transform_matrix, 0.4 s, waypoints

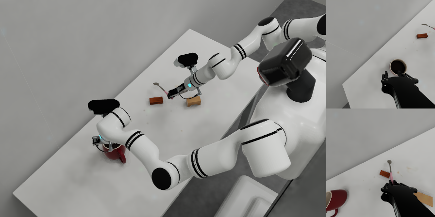R 458 -91 71, 54 9 -84, -32 -89 -31, 11. L 499 274 133, 40 -11 -91, -64 -74 -19, 43. Camera -56 662 1199, 36 -48 -80, -80 -59 0
right matrix: 0.776 -0.324 0.541 0.458 -0.438 -0.894 0.094 -0.091 0.453 -0.310 -0.836 0.071; gripper: 0.011
left matrix: 0.652 -0.645 0.399 0.499 -0.664 -0.740 -0.111 0.274 0.367 -0.193 -0.910 0.133; gripper: 0.043

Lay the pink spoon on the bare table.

right matrix: 0.712 -0.429 0.556 0.463 -0.364 -0.903 -0.230 -0.223 0.600 -0.038 -0.799 0.063; gripper: 0.000
left matrix: 0.651 -0.645 0.399 0.499 -0.664 -0.739 -0.111 0.274 0.367 -0.192 -0.910 0.133; gripper: 0.042
